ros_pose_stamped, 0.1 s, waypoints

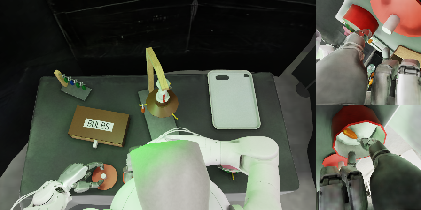R 225 117 68, -17 6 -98, -32 -95 0, 23, tips -46 -79 197, -44 -108 196, -26 -78 97, -6 -80 91, 13 -86 81. L 218 265 62, 2 -70 -71, 100 3 1, 40, tips -48 73 196, -47 121 197, -25 79 97, -4 81 92, 15 86 82. Camera 48 38 1169, 40 -2 -92, -3 -100 0
right_pose: {position: {x: 0.2251, y: 0.1168, z: 0.0678}, orientation: {x: -0.983, y: 0.160, z: 0.088, w: 0.015}}
right_gripper: {position: 0.0231}
right_thumb: {thumb_x: -0.0461, thumb_y: -0.0786, thumb_z: 0.1970}
right_index: {index_x: -0.0439, index_y: -0.1081, index_z: 0.1959}
right_middle: {middle_x: -0.0256, middle_y: -0.0775, middle_z: 0.0966}
right_ring: {ring_x: -0.0056, ring_y: -0.0804, ring_z: 0.0906}
right_little: {little_x: 0.0130, little_y: -0.0865, little_z: 0.0805}
left_pose: {position: {x: 0.2180, y: 0.2645, z: 0.0619}, orientation: {x: 0.646, y: 0.662, z: -0.264, w: 0.274}}
left_gripper: {position: 0.0396}
left_thumb: {thumb_x: -0.0477, thumb_y: 0.0730, thumb_z: 0.1962}
left_index: {index_x: -0.0473, index_y: 0.1215, index_z: 0.1966}
left_middle: {middle_x: -0.0248, middle_y: 0.0785, middle_z: 0.0973}
left_ring: {ring_x: -0.0039, ring_y: 0.0808, ring_z: 0.0925}
left_little: {little_x: 0.0147, little_y: 0.0857, little_z: 0.0819}

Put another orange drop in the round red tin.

right_pose: {position: {x: 0.2259, y: 0.1161, z: 0.0847}, orientation: {x: -0.983, y: 0.163, z: 0.087, w: 0.014}}
right_gripper: {position: 0.0260}
right_thumb: {thumb_x: -0.0459, thumb_y: -0.0790, thumb_z: 0.1968}
right_index: {index_x: -0.0438, index_y: -0.1080, index_z: 0.1959}
left_pose: {position: {x: 0.2186, y: 0.2645, z: 0.0618}, orientation: {x: 0.645, y: 0.662, z: -0.265, w: 0.274}}
left_gripper: {position: 0.0416}
left_thumb: {thumb_x: -0.0476, thumb_y: 0.0733, thumb_z: 0.1962}
left_index: {index_x: -0.0471, index_y: 0.1210, index_z: 0.1965}
